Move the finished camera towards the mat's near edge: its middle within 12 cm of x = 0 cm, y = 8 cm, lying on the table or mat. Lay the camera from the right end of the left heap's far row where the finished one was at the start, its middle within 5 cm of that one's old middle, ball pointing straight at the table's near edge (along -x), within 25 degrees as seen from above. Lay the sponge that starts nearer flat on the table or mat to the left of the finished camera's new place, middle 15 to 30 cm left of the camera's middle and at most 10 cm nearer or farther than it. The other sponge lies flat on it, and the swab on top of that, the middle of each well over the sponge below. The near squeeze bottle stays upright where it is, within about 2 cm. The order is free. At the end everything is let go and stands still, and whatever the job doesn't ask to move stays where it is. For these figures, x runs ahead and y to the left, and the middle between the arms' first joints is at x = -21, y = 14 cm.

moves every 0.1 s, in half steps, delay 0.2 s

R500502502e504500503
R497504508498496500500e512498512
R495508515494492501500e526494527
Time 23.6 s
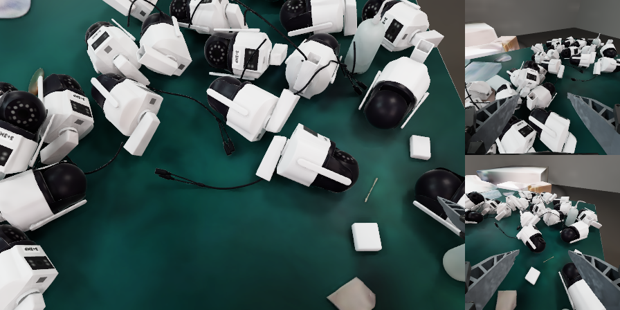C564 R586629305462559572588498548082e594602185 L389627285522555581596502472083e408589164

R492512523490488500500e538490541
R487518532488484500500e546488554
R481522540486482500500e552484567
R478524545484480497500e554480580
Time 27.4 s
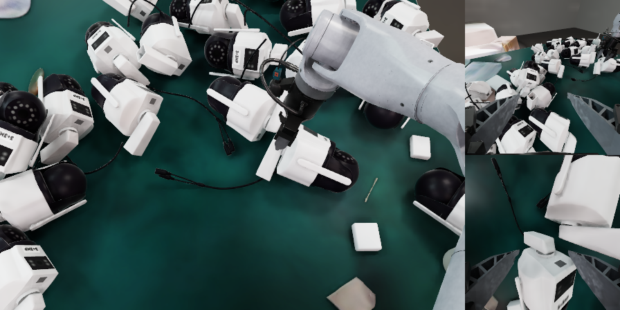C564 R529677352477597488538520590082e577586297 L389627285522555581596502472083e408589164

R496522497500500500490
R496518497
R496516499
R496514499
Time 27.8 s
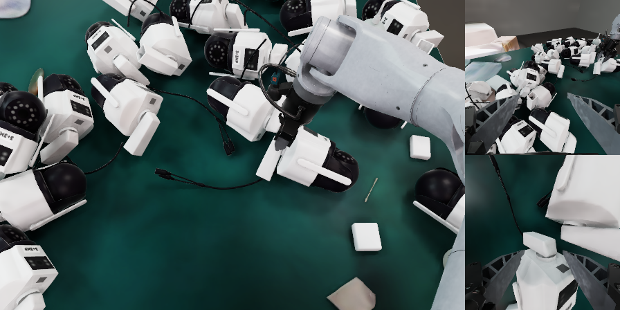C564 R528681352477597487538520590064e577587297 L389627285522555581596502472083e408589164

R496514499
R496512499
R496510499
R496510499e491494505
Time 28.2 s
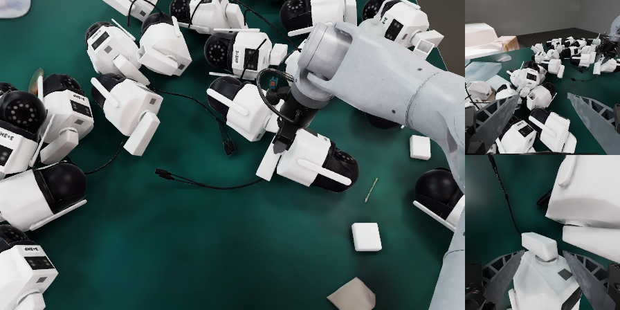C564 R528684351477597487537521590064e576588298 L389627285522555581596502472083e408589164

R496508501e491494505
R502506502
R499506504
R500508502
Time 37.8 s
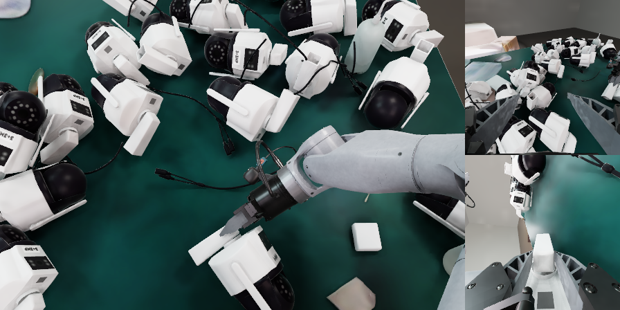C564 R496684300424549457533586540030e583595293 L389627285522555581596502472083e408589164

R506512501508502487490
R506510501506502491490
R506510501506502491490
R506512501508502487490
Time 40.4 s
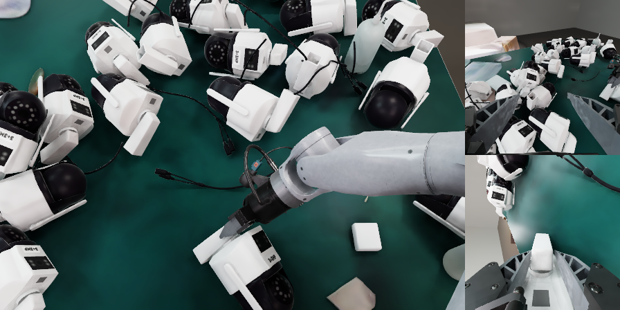C564 R498688301433566465548573548046e586590292 L389627285522555581596502472083e408589164

R497488508500500502505
R499480516
R500476524
R500476524
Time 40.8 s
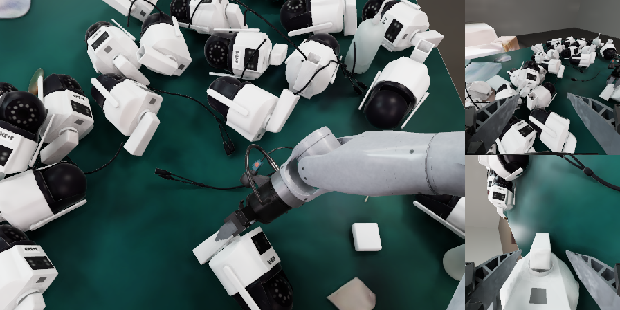C564 R498687301433566465548574547075e586590291 L389627285522555581596502472083e408589164

R502476525
R501482518
R501482518
R503480521
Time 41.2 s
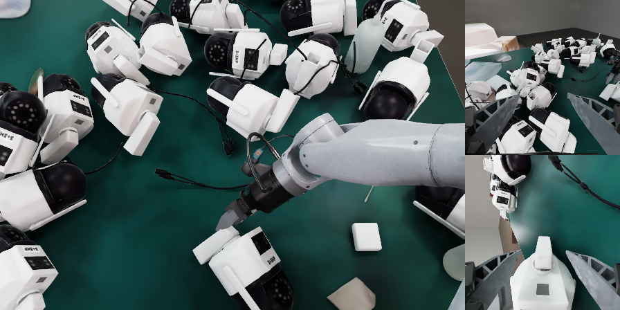C564 R498683305433566465548574547075e586588292 L389627285522555581596502472083e408589164

R502476525
R502476525
R502476525
R501484518
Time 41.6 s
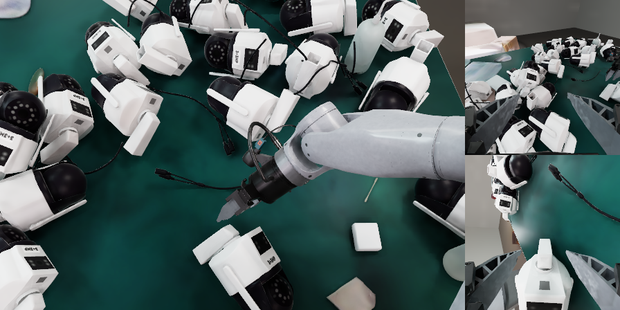C564 R499679308433566465548574547075e586586292 L389627285522555581596502472083e408589164

R498492510
R498496502
hold
hold
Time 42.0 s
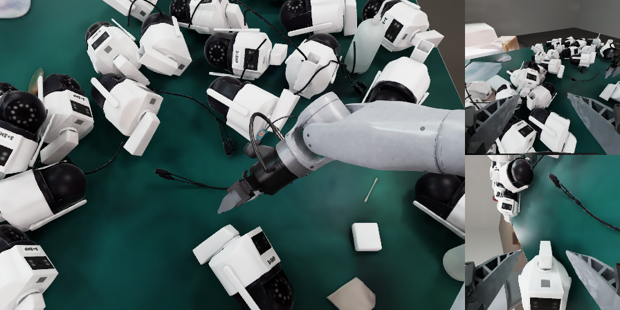C564 R499677311433566466548574548075e586584291 L389627285522555581596502472083e408589164

hold
R506502503502500498500e502498498
R526514512511498496500e507492495
R559528526522496489500e514482490
R585534536531494485500e519474483
R608534544537492482500e526468476
R628532545542488480500e529464470
R641528541544484481500e532464465
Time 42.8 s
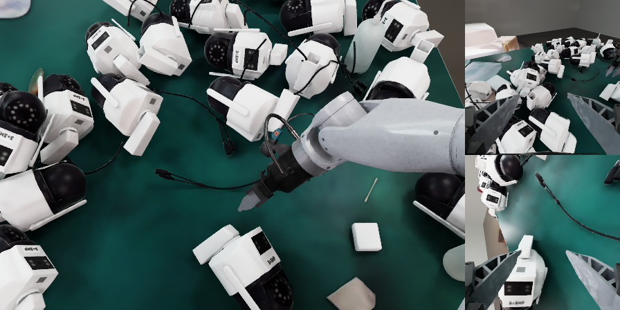C564 R512683317440576475551560562075e588581289 L389627285522555581596502472083e408589164

R645520532541480482500e535464459
R645512520539478482500e536466453
R637506504537474486500e537470449
R624502488532470489500e535476447
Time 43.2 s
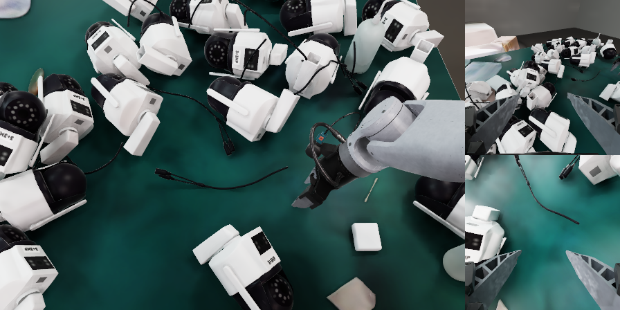C564 R541689324455589493546530584075e595574282 L389627285522555581596502472083e408589164

R608504471526470492500e533482447
R590504456521470495500e531488448
R572504447514470498500e528492452
R552506442510470502500e523498457
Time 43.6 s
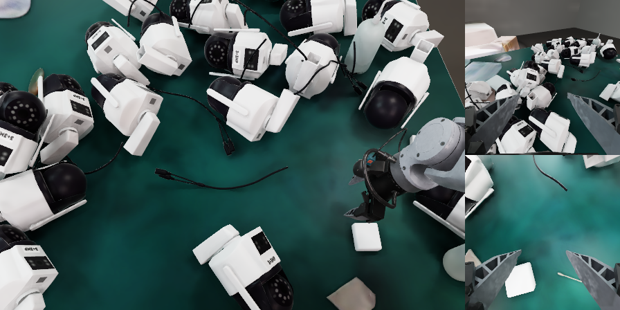C564 R566691319462593503525507596075e601569272 L389627285522555581596502472083e408589164

R536506443507474505500e520502463
R523506447503480507500e517504468
R515504460501484504500e512504478
R506502475502490502500e506502487
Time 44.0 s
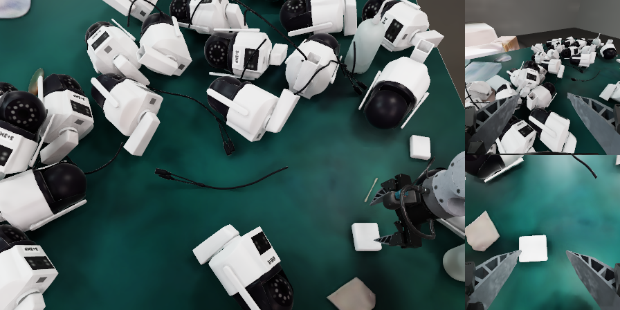C564 R577692306461592501502500600075e606568264 L389627285522555581596502472083e408589164

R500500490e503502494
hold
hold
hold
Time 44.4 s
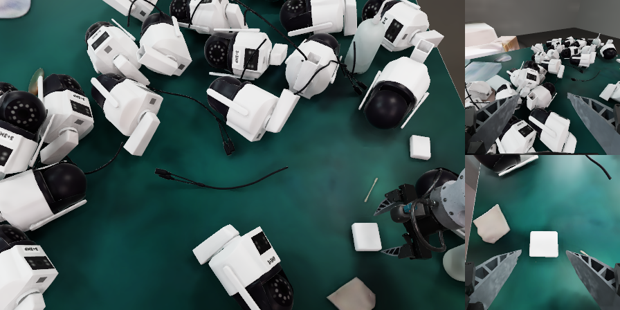C564 R578693303460592499498500600075e607569262 L389627285522555581596502472083e408589164

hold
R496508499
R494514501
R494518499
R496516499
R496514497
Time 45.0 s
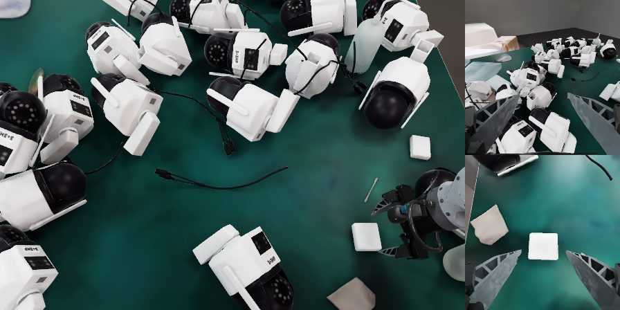C564 R577694303460591500498499600075e607570262 L389627285522555581596502472083e408589164

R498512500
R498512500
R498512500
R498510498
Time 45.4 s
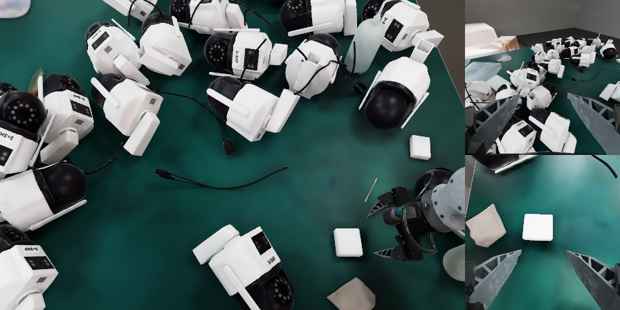C564 R575697303459591499498500600075e608572262 L389627285522555581596502472083e408589164

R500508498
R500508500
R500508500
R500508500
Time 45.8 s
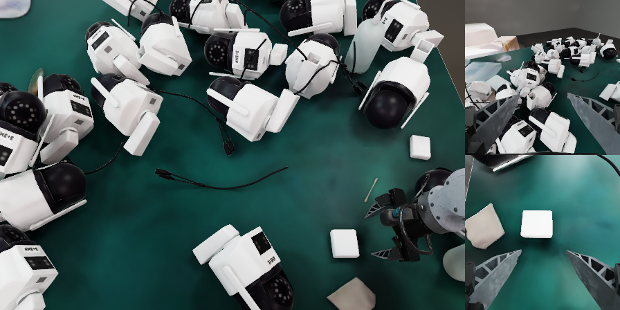C564 R575698303459591499498500600075e608573263 L389627285522555581596502472083e408589164

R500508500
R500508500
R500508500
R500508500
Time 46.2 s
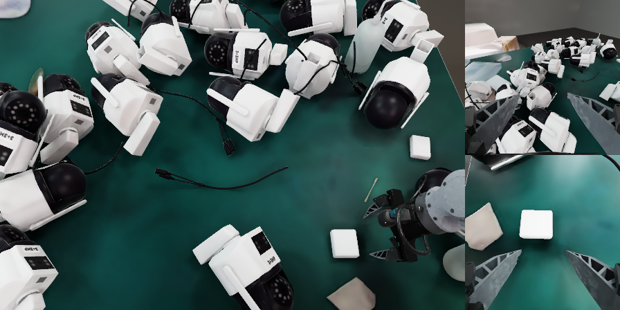C564 R574699303459591499498500600075e608574264 L389627285522555581596502472083e408589164

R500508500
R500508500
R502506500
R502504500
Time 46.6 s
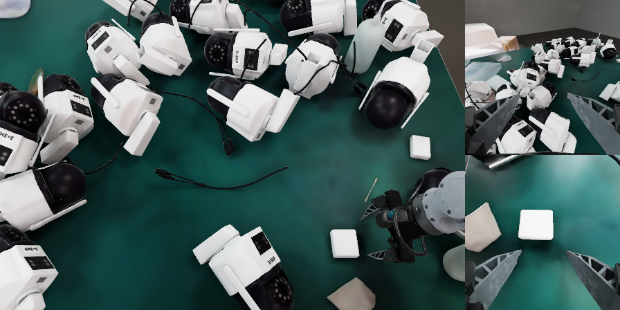C564 R574701303459591500498500600075e607575264 L389627285522555581596502472083e408589164

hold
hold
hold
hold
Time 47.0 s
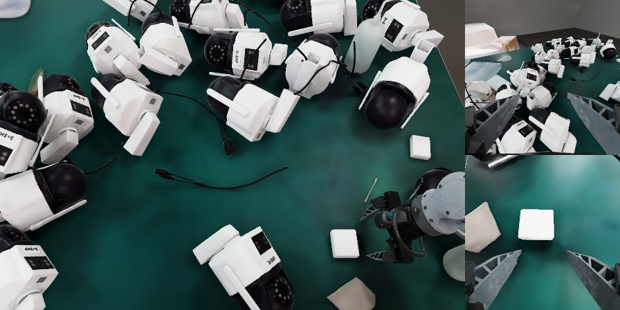C564 R574701303459591499498500600075e607575264 L389627285522555581596502472083e408589164

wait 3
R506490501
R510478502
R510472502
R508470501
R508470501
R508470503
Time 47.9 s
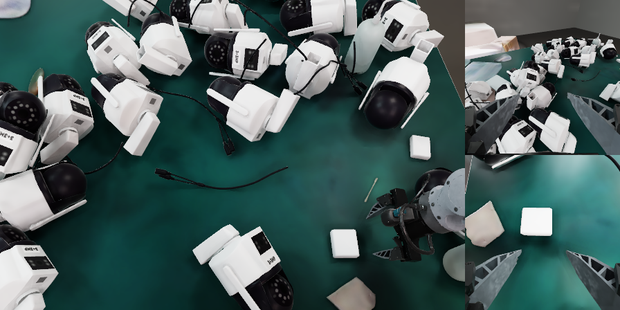C564 R576698303460592499498500600075e608573263 L389627285522555581596502472083e408589164

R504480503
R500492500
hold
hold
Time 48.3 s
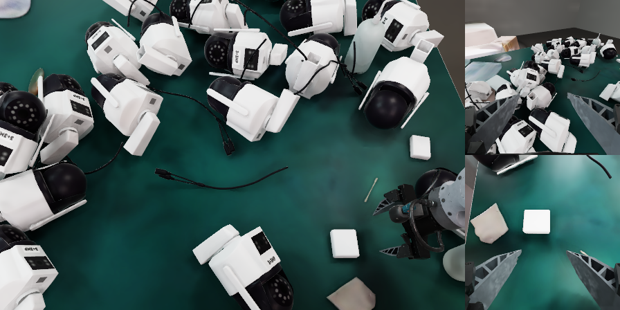C564 R578693303460592500498499600075e607569261 L389627285522555581596502472083e408589164

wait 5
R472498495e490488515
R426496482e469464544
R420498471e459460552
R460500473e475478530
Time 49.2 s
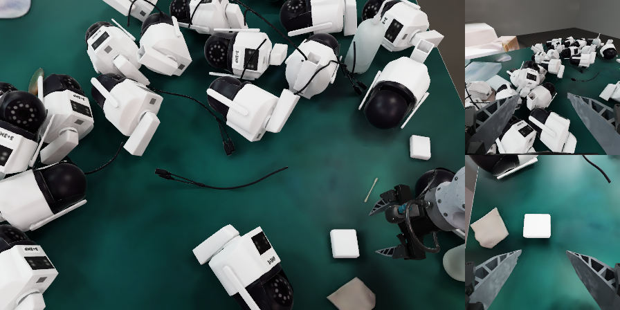C564 R570693303459591502500498600075e606567264 L389627285522555581596502472083e408589164

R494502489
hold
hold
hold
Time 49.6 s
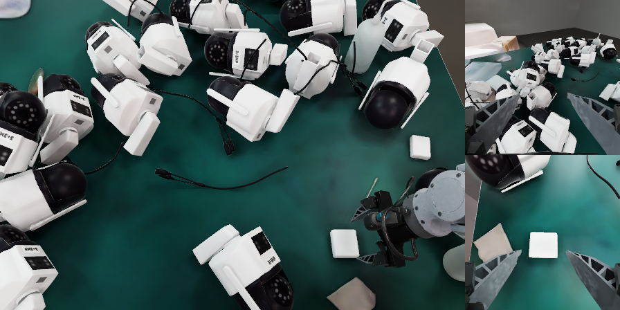C564 R565693300460592499498500600075e602564269 L389627285522555581596502472083e408589164

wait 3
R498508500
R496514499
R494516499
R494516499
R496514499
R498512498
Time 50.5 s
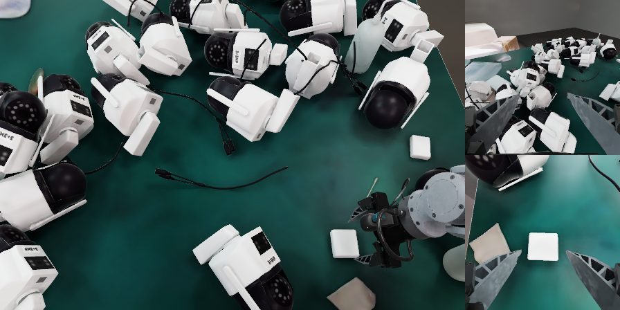C564 R564695300460592499498500600075e602566269 L389627285522555581596502472083e408589164

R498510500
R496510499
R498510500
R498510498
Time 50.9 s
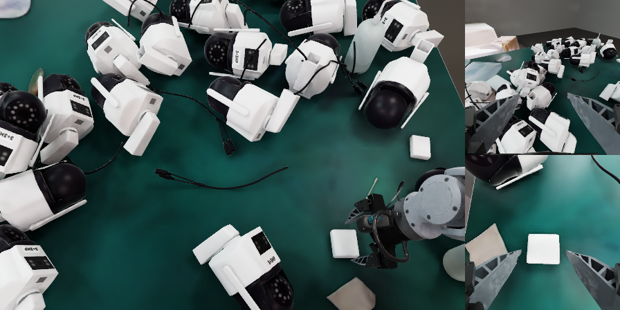C564 R563697300460592499498500600075e602567270 L389627285522555581596502472083e408589164

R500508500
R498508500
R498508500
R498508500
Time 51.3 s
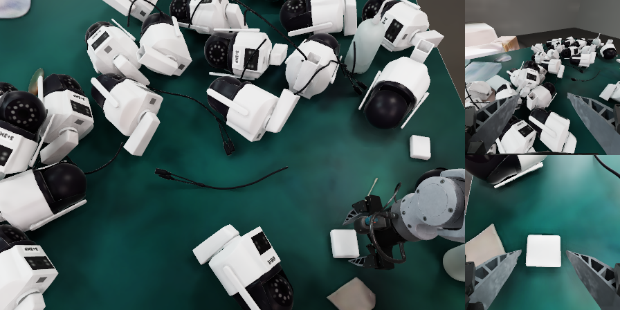C564 R562699300460592499498500600075e602569271 L389627285522555581596502472083e408589164

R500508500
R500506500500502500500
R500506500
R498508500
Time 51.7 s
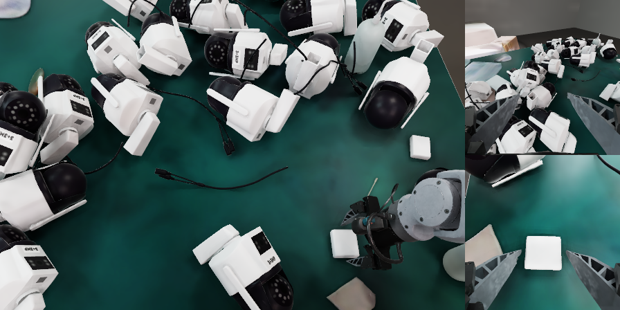C564 R562700300460592499498500600075e602570272 L389627285522555581596502472083e408589164

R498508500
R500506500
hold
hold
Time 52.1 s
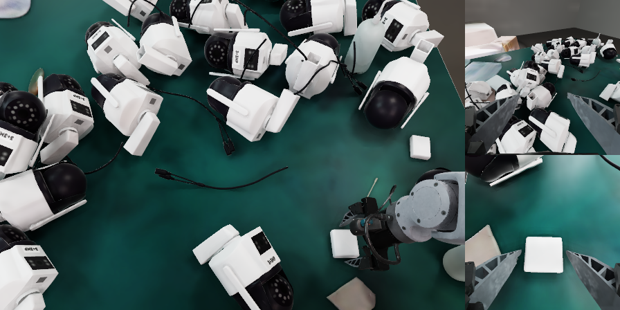C564 R561701299460592499498500600075e602571272 L389627285522555581596502472083e408589164

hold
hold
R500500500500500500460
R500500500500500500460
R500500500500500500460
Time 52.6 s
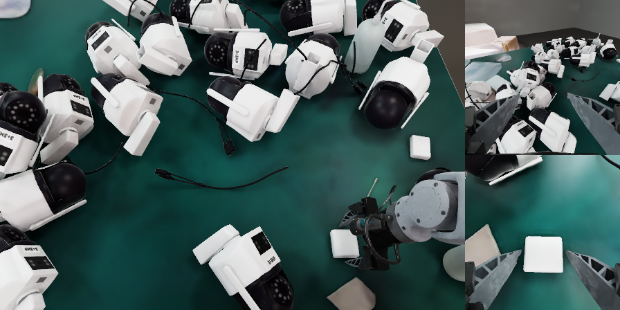C564 R561701299460592500498500600068e602571272 L389627285522555581596502472083e408589164

R500500500500500500460
R500500500500500500460
R500500500500500500460
R500488500
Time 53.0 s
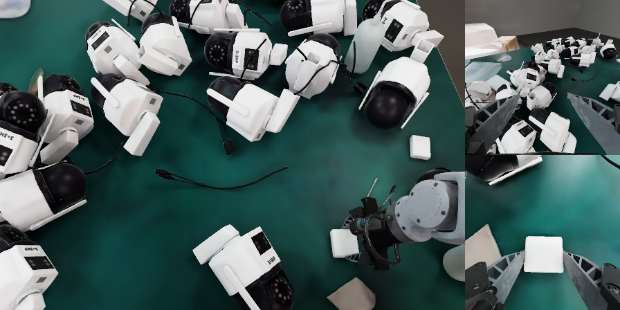C564 R561701299460592500498500600055e602571272 L389627285522555581596502472083e408589164

R500476500
R498470500
R500468502
R500468502
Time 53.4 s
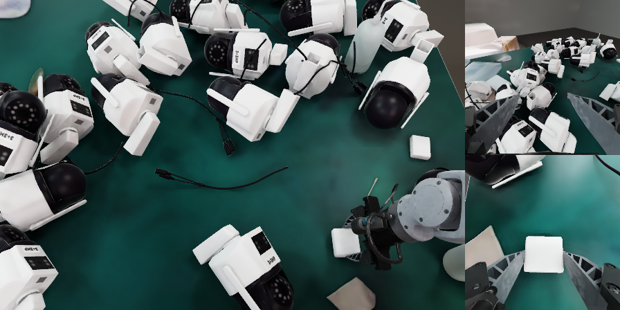C564 R561698299460591500499500600055e602568271 L389627285522555581596502472083e408589164

R500470502
R498482500
R498492500
hold
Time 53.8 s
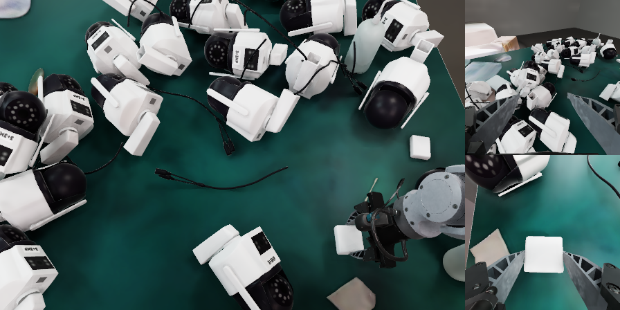C564 R561693300460592500499500600055e602565269 L389627285522555581596502472083e408589164

hold
hold
R497496506e495496503
R490488527504502499490e485488516
R477478557509502495490e471478530
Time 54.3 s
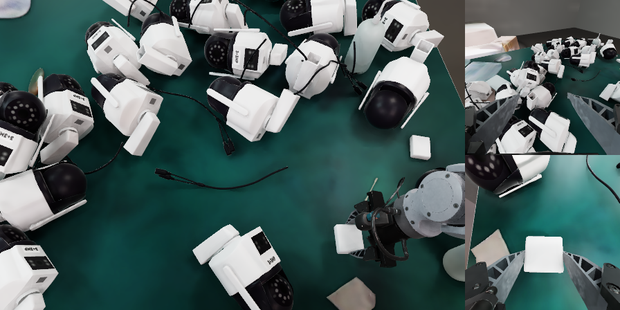C564 R561693300460591500499500600055e601563270 L389627285522555581596502472083e408589164

R455468578511500494490e452468545
R428460592515500496490e434462558
R404458594515498496490e416462565
R373462581513496496490e400466569
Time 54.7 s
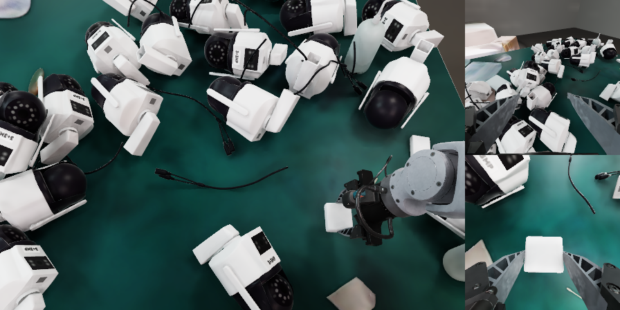C564 R554687313461592507502493600055e594559276 L389627285522555581596502472083e408589164

R344468562511492498490e384472568
R319480529506490499490e372482564
R302494496502490500490e363492557
R296508457495488503490e358502548
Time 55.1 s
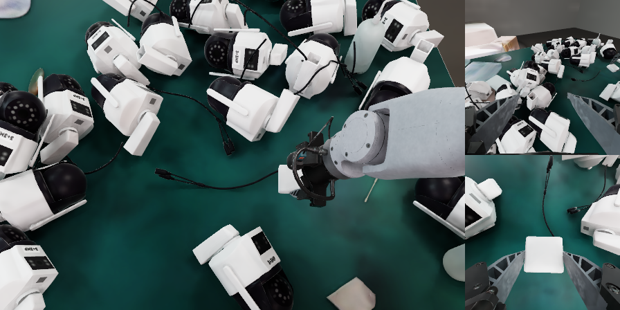C564 R527679329462591516503484599055e575553288 L389627285522555581596502472083e408589164

R304518419489486502490e358512536
R321526394488486500490e365518522
R344528377486486500490e377524510
R371528370486488498490e394526503
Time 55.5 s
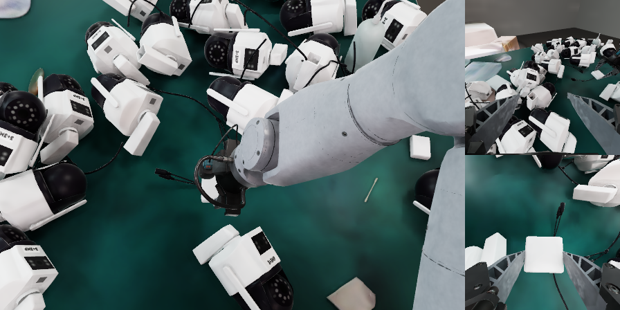C564 R487680320459591510499488599054e548553297 L389627285522555581596502472083e408589164

R402524381486490498490e414524496
R431518400488492498490e434518493
R463512439494494499490e460512496
R486506473e484506497
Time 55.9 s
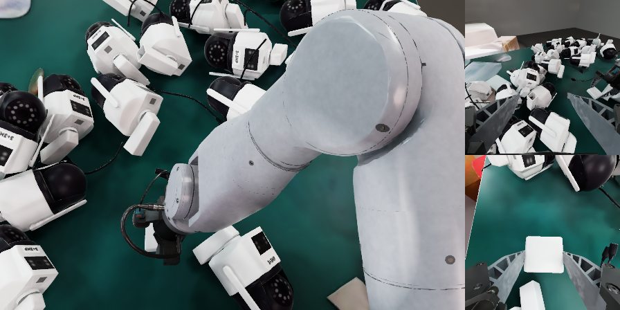C564 R462685295459591498493499600054e528558297 L389627285522555581596502472083e408589164

R497502493
hold
hold
hold
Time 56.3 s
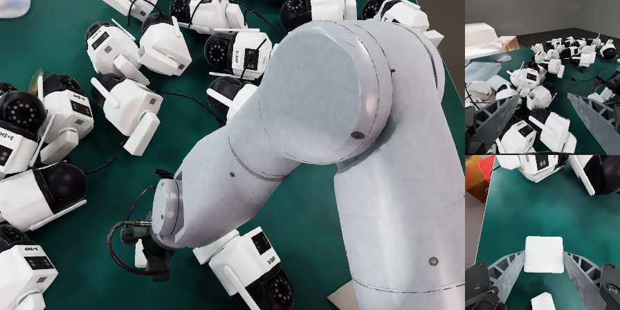C564 R460686292460591497491500600054e525559297 L389627285522555581596502472083e408589164

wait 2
R500512500
R500524500
R502528500
R502526500
R502524502
R500522502
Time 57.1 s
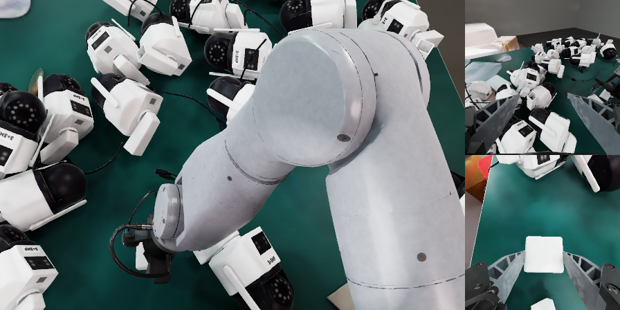C564 R460690291459591497491500600054e523562298 L389627285522555581596502472083e408589164

R500516502
R502514502e511520510
R501514504e513520510
R502514502
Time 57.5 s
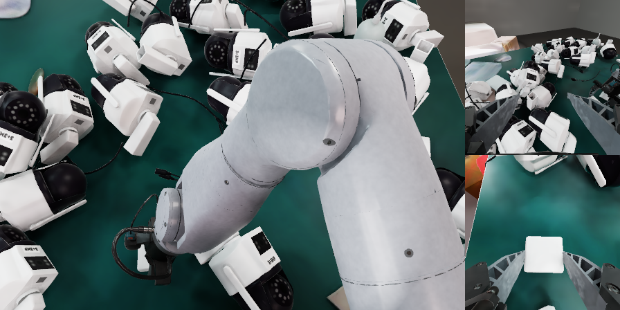C564 R460693291459591496491500600054e522565299 L389627285522555581596502472083e408589164

R502512502
R501512504
R499512504
R502510502
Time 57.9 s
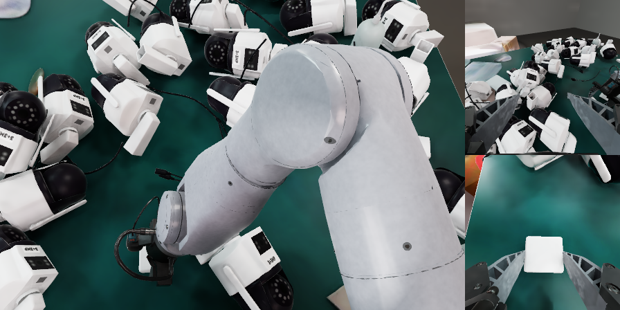C564 R460696291459591496491500600054e523568300 L389627285522555581596502472083e408589164

R502508502
R501508504
R499508504e509514506
R502508502e511514506
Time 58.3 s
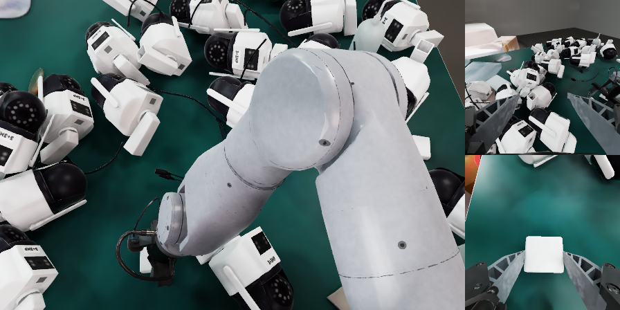C564 R460698291459591496491500600054e523570300 L389627285522555581596502472083e408589164

R502508502
R501508504
R501508506
R501508504
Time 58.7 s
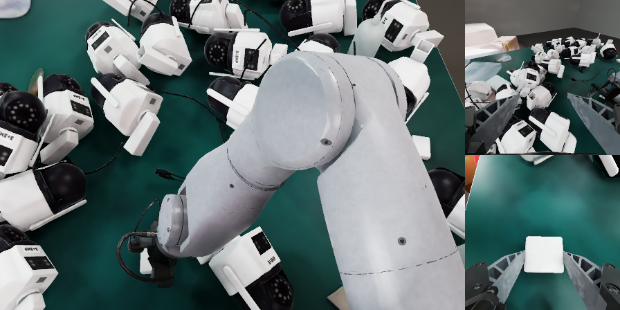C564 R460699291459591496491500600055e524572301 L389627285522555581596502472083e408589164

R502508502
R502508502
R501506504
R501504504
